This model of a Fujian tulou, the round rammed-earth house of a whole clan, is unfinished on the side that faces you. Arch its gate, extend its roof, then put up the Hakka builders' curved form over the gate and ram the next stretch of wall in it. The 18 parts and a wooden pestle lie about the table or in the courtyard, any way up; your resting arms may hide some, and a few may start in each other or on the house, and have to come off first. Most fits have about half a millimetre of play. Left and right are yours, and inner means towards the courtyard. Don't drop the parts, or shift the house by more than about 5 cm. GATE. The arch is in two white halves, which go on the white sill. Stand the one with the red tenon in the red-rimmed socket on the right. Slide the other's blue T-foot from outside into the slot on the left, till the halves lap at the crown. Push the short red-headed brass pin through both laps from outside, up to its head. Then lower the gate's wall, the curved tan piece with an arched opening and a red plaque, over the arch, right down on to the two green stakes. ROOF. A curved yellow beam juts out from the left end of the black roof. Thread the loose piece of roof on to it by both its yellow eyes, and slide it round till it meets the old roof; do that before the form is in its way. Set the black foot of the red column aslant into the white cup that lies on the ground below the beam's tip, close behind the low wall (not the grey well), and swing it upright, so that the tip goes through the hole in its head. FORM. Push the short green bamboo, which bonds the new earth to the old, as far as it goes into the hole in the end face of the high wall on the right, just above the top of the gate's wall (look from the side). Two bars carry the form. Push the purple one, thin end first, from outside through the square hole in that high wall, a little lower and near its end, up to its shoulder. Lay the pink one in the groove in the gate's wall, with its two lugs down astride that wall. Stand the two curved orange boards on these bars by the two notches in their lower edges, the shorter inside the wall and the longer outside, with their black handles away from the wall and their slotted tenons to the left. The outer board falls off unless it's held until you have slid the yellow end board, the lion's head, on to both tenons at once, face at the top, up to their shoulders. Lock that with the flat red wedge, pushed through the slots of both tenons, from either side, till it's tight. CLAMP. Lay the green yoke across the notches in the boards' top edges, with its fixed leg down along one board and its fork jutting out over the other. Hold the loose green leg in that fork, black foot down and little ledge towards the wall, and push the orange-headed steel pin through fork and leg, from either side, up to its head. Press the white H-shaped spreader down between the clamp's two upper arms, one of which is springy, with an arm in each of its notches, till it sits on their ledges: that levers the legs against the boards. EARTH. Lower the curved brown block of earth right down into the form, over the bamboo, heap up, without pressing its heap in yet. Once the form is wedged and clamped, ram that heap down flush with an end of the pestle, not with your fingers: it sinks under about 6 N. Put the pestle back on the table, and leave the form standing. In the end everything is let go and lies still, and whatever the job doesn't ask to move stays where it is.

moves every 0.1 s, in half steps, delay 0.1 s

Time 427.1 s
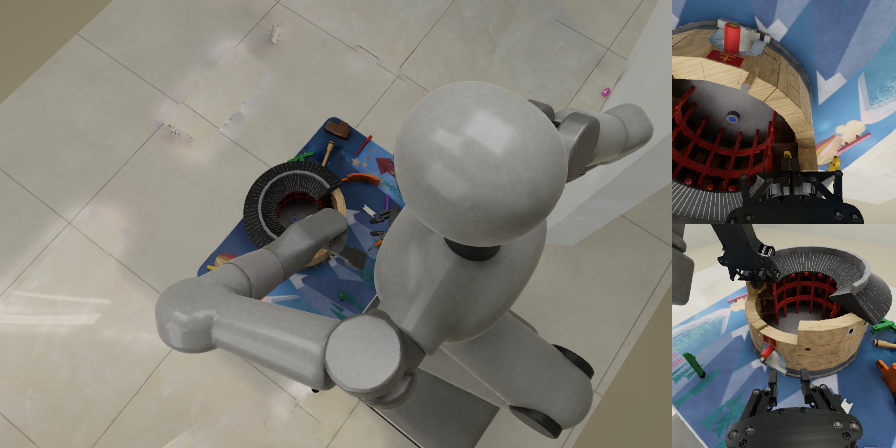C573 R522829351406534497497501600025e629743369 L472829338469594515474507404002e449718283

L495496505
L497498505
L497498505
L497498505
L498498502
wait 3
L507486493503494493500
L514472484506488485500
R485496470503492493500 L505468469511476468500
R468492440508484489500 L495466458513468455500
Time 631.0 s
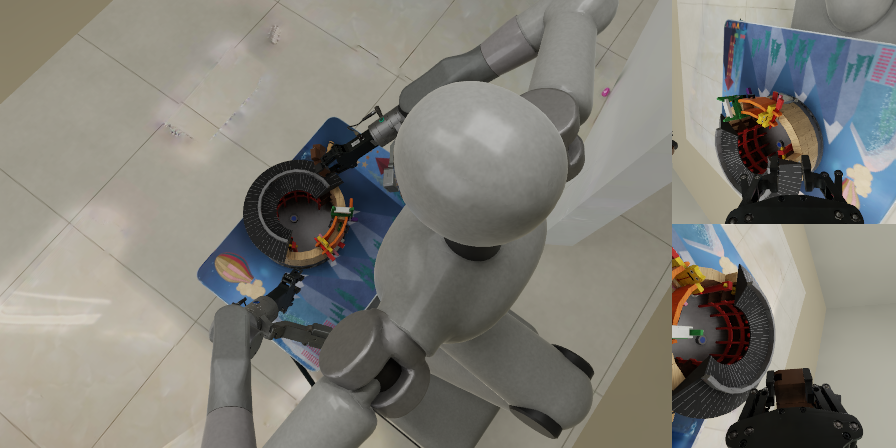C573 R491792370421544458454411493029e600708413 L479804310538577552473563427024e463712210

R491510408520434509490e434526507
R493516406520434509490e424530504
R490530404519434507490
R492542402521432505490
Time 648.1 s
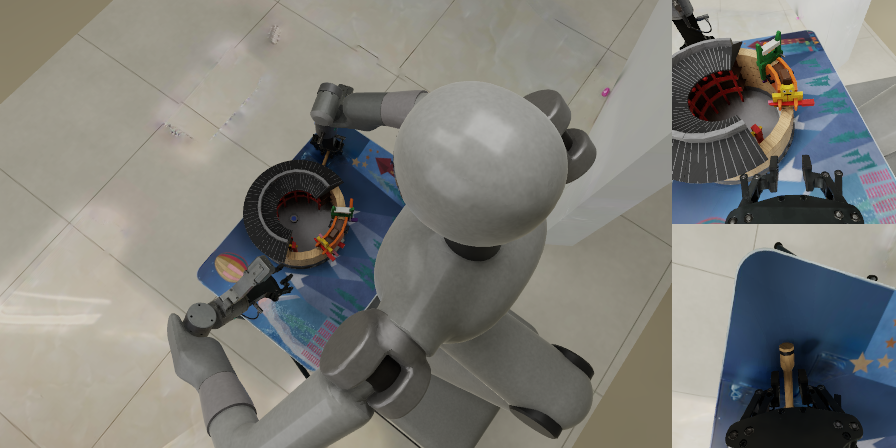C573 R494856414500600499595499467020e557749385 L470819320561557555567500426025e464738228

R500508500
R500504500502500500494
R500504502502500500494
R500504500500500500482
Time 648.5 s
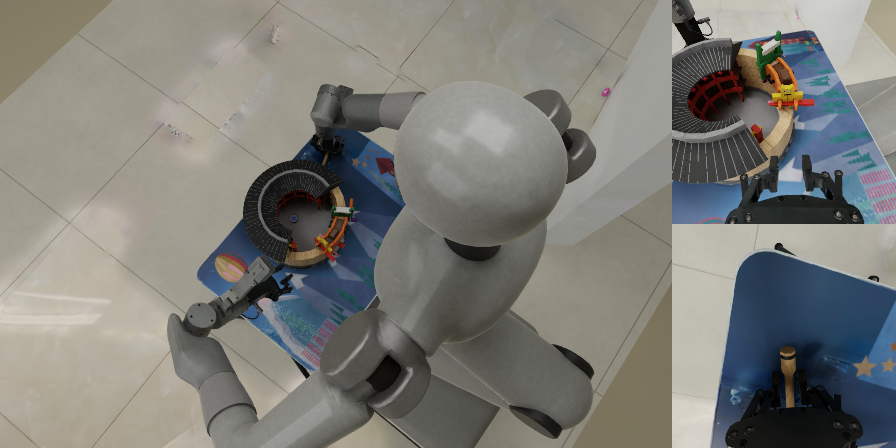C573 R494857415500600500594500467017e556749385 L470819320561557555567500426025e464738228

R502502500500500500485
R500500500500500500493e501506492
R502502500500500500493e501506492
R501504492498500500493
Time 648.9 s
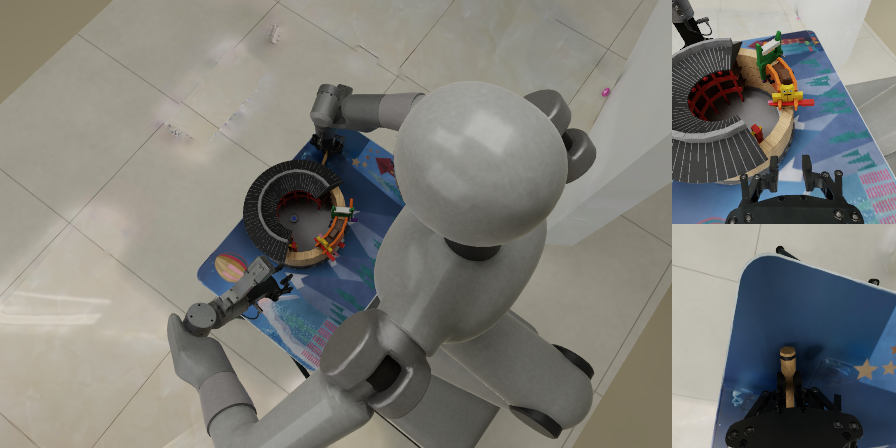C573 R493857415500600500595500468008e555749384 L470819320561557555567500426025e464738228

R504502499
R503500504
hold
hold
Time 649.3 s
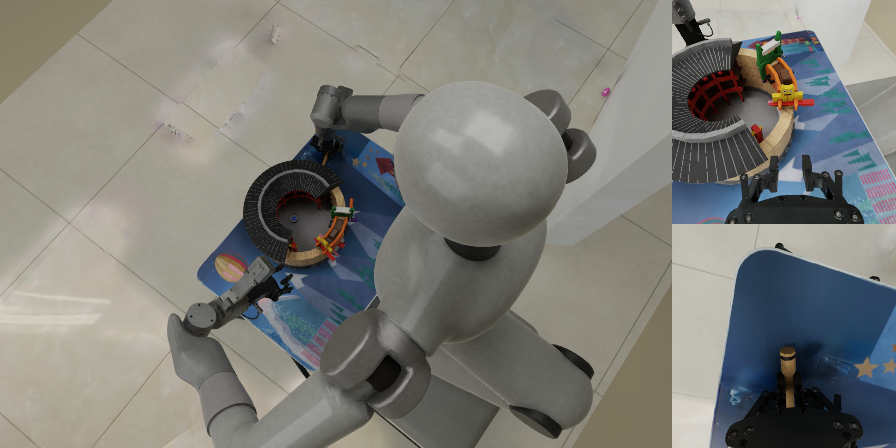C573 R493857415500600500595500468008e555749384 L470819320561557555567500426025e464738228

hold
hold
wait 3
R504478499
R506454499502498502493
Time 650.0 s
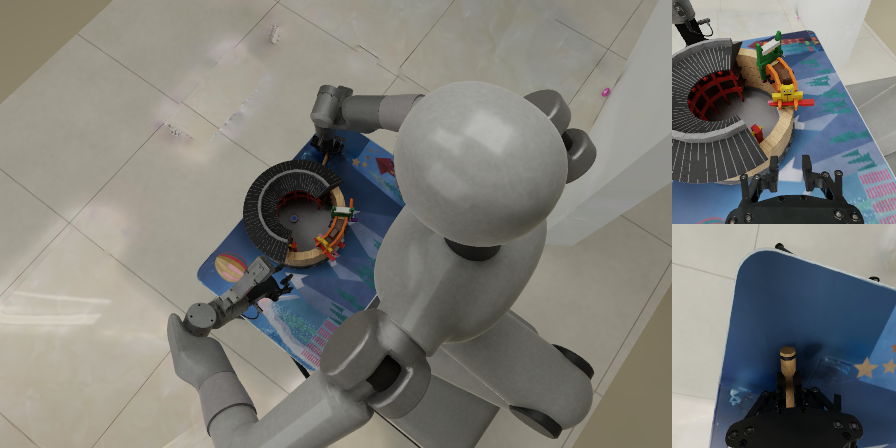C573 R494857414501600500595499468008e558750384 L470819320561557555567500426025e464738228

R520426501514484514493
R538412498524472522493
R564408481533462529493
R571410466537456530493
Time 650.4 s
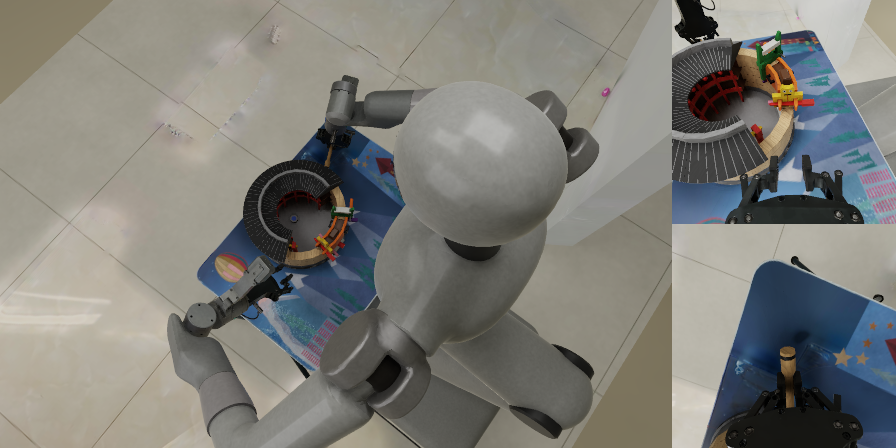C573 R498841415489599512597514481008e580750389 L470819320561557555567500426025e464738228

R574426443537454530493
R570438432536454533493
R568454420535454531493
R566460418537454528493
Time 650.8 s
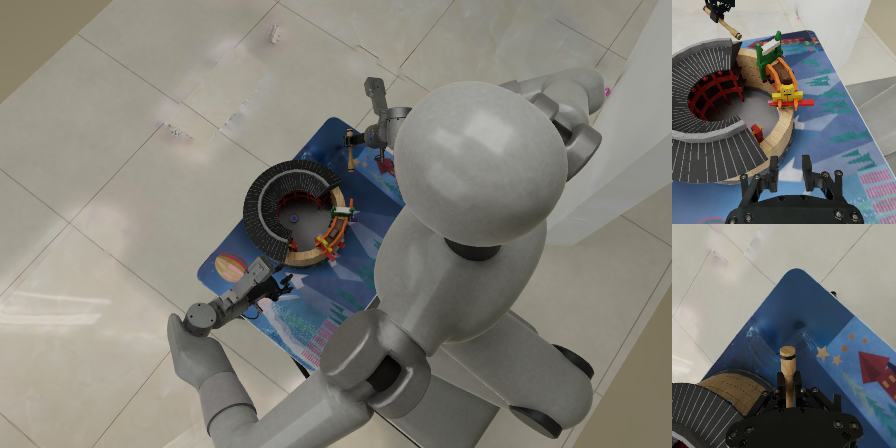C573 R509825406458585531591537520008e611739392 L470819320561557555567500426025e464738228

R565466412535454529493
R563470415535454529493
R556472412535456529493
R548470411535456529493
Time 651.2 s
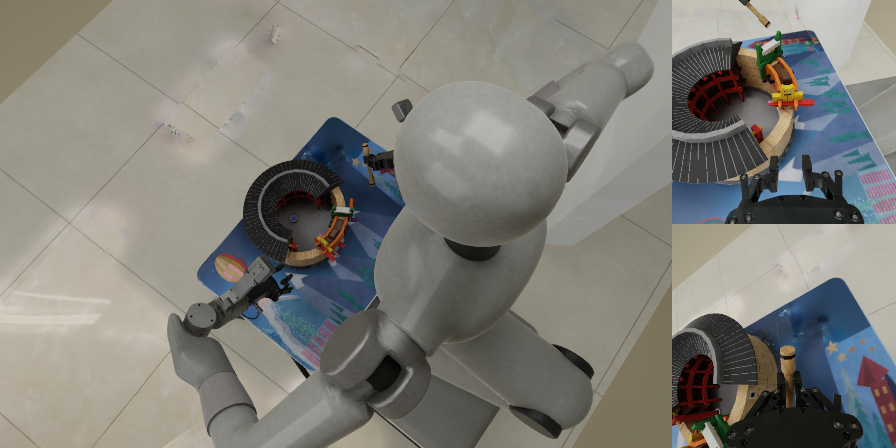C573 R519815391429561534567545559008e625727392 L470819320561557555567500426025e464738228

R528472408535456529493
R509472409535456529493
R477472411535456531493
R456474416538458532493e494548464
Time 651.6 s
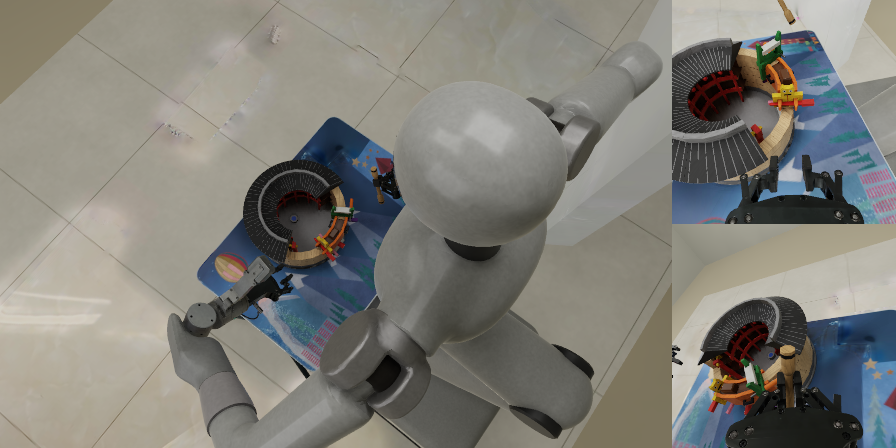C573 R522808372408534520532536587008e628728389 L470819320561557555567500426025e464738228

R431474424538458534493e482560464
R418476430536458533493
R413478437533464529493
R413480441529470528493
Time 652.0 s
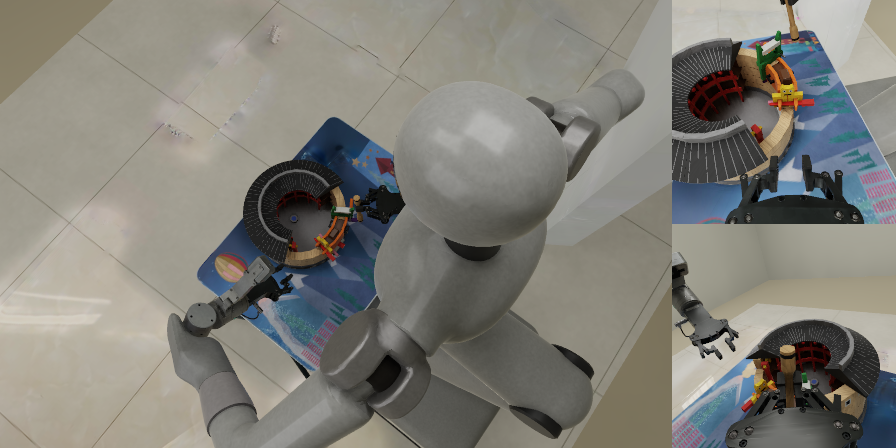C573 R509802355401510495496514599008e624739383 L470819320561557555567500426025e464738228

R436500458519480517493
R455520473510488511493
R479518485505494505493
R491504495
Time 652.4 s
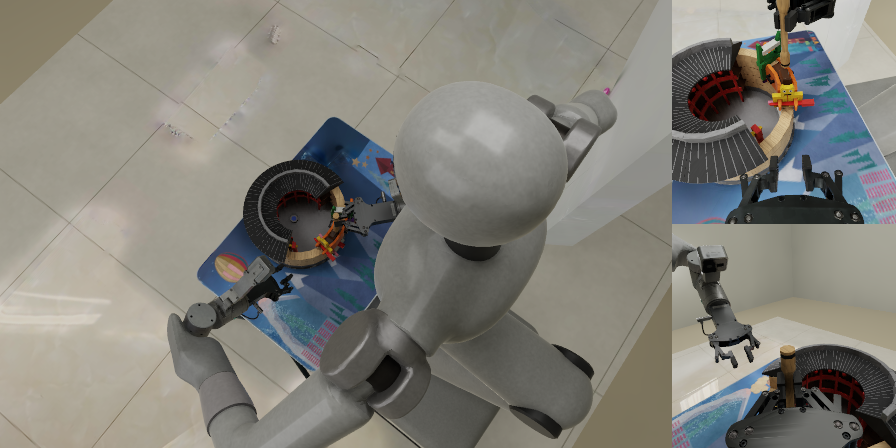C573 R498803347401501483483501599008e616747379 L470819320561557555567500426025e464738228

hold
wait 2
R498506500500500498493
R498514498
R500520498
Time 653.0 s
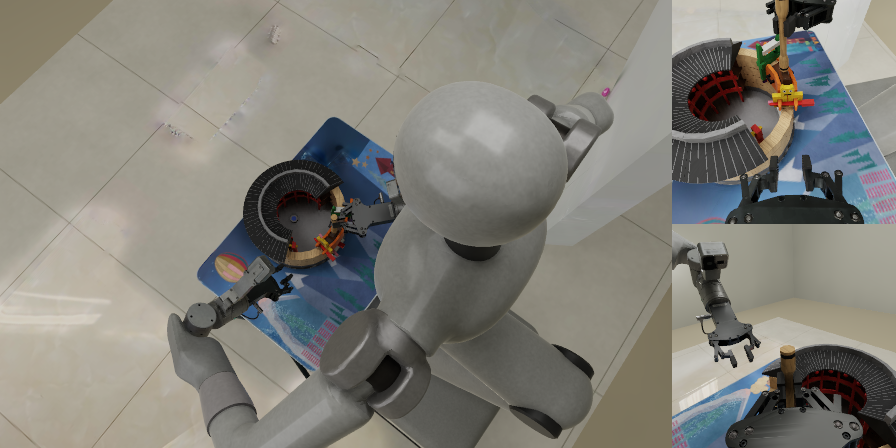C573 R497805346402500482482500598008e614749378 L470819320561557555567500426025e464738228

R500518498
R500512500
R500516500
R502518500
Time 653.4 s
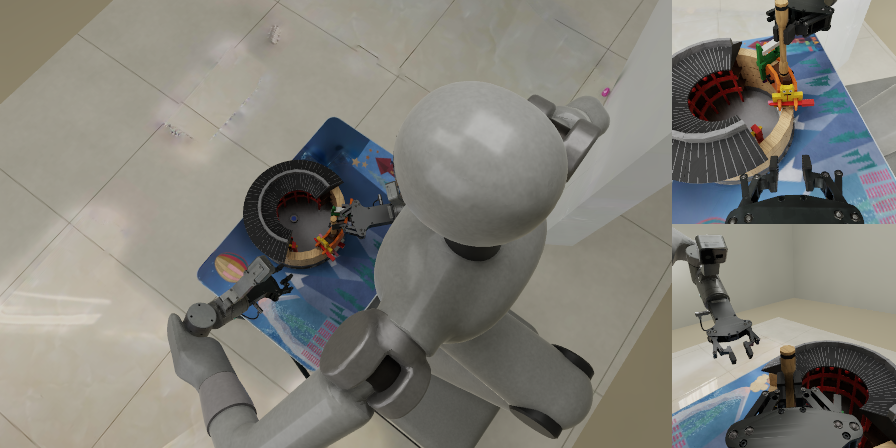C573 R497807346402500482482500598008e613750377 L470819320561557555567500426025e464738228

R502520500
R502520500
R502520500
R502518500
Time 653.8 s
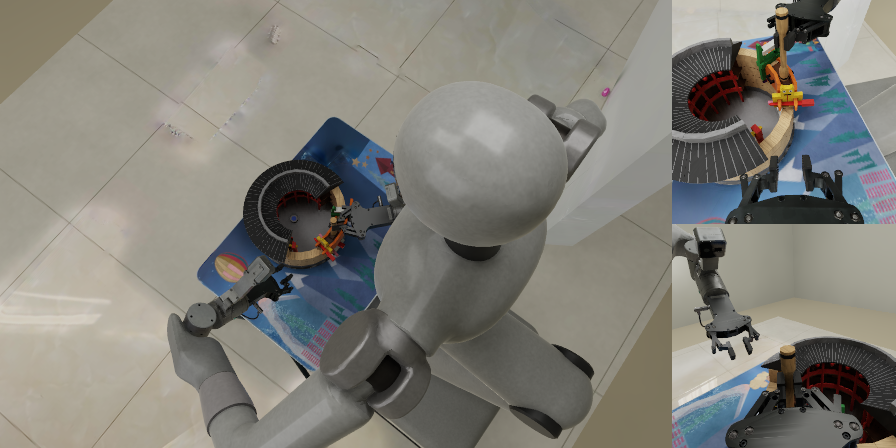C573 R497809346402500482482500598008e612751376 L470819320561557555567500426025e464738228

R502512500
R502510500
R502510500
R502510500
R502510500
R504510499
R504510499
R504510499
R504510499
R504510499
R504510499
R504510499
R504510499
R512490502505496495493
R523470504509494492493
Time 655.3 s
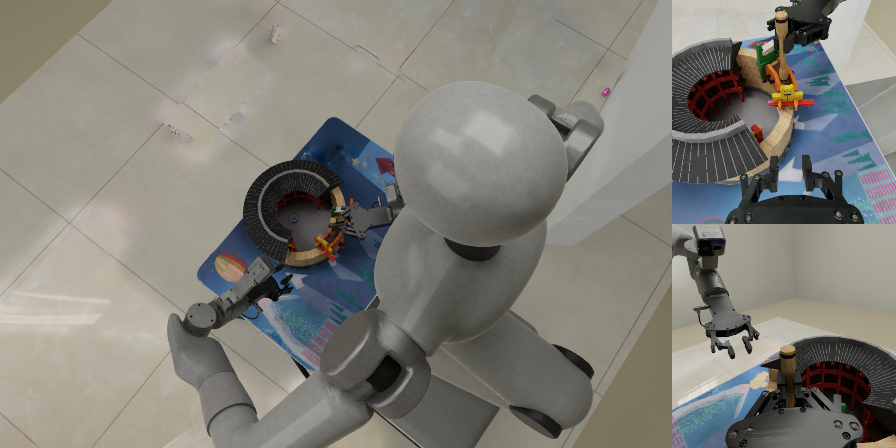C573 R497810346402500482482500598008e612750377 L470819320561557555567500426025e464738228

R557472515524480488493
R580482519538464482493
R587500534547458476493
R577504536549456478493
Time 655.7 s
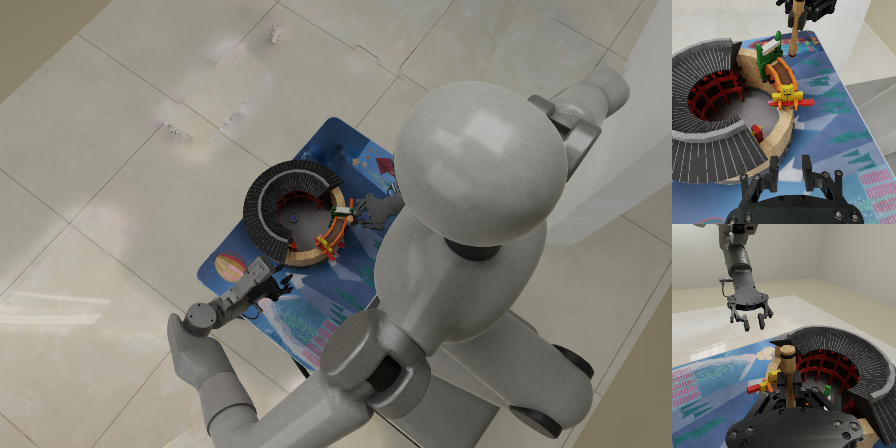C573 R509808349408517466463484592008e619737388 L470819320561557555567500426025e464738228

R562516543549456478493
R549524549549456476493
R527532554549456478493
R511536555549456480493
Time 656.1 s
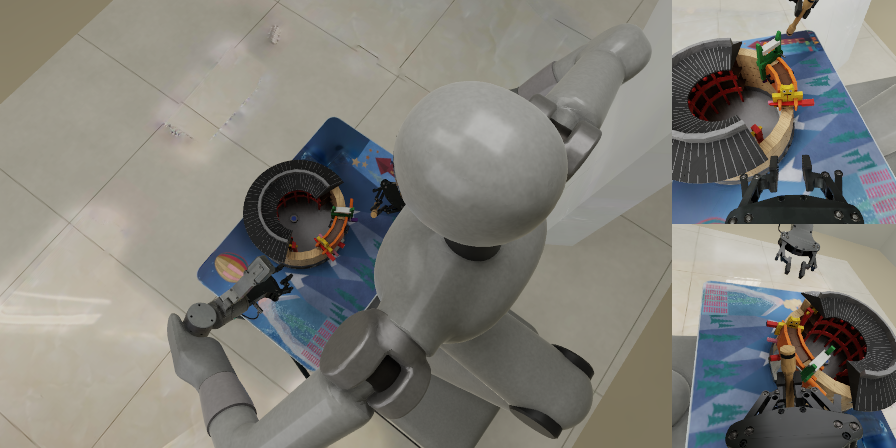C573 R523814357428548450432466565008e621722398 L470819320561557555567500426025e464738228

R499540555549456478493
R494542552549456478493
R489544546547456480493
R493548542547456480493
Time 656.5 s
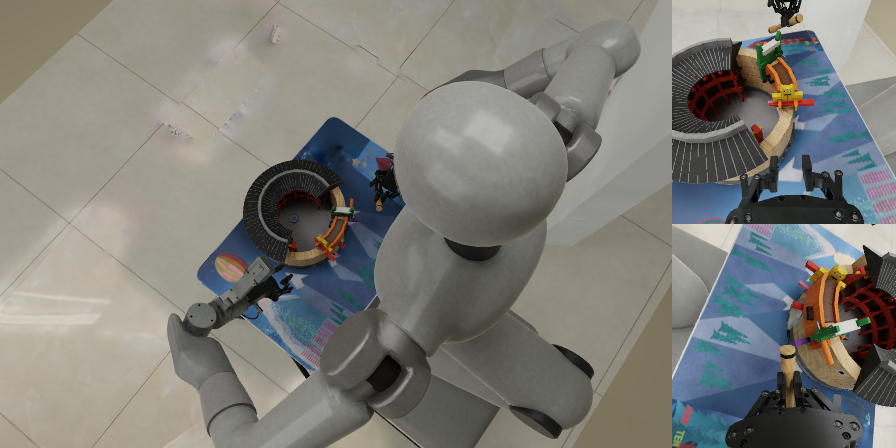C573 R526825368456577454410464525008e616723402 L470819320561557555567500426025e464738228

R496556539547456478493
R500562535547456478493
R501570530547456478493
R505574528545458478493
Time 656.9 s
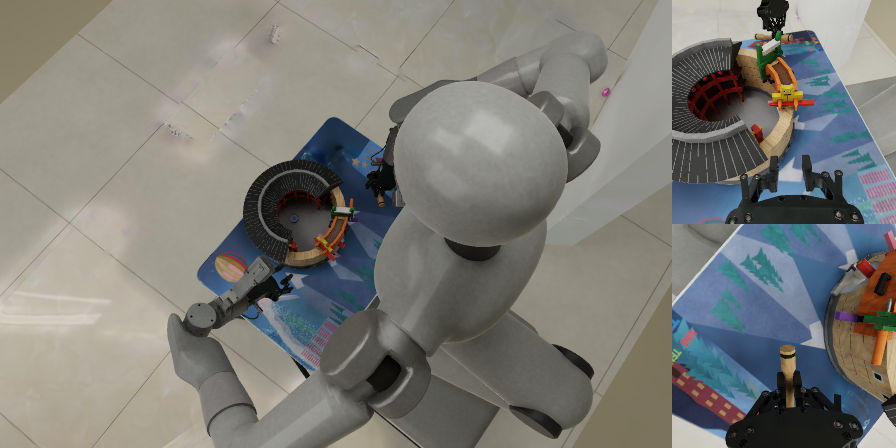C573 R528839377483596476404479484008e605731402 L470819320561557555567500426025e464738228

R503572520536464482493
R505570515530470483493
R503556508516484489493
R498542498504494497493
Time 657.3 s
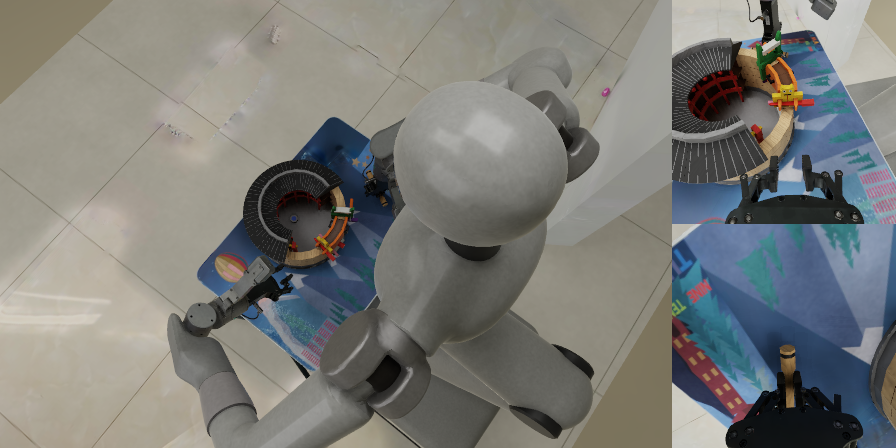C573 R529853382499600498409499459008e593740399 L470819320561557555567500426025e464738228

R498522500
R501506496
R501500496
R501500496
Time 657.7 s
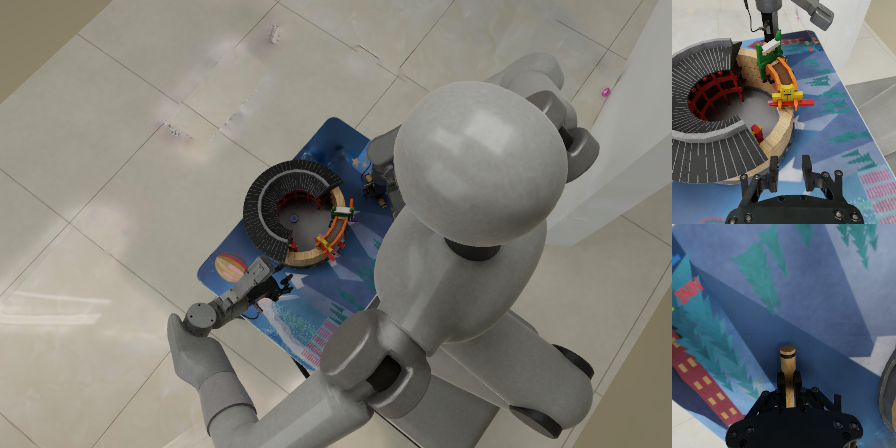C573 R529857382500600500410500457008e591742398 L470819320561557555567500426025e464738228

R501500496
R501500496
R501500496
R501502496
R501502496
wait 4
R502500498500500500514
hold
R500500500500500500509
R496498503
R496498503
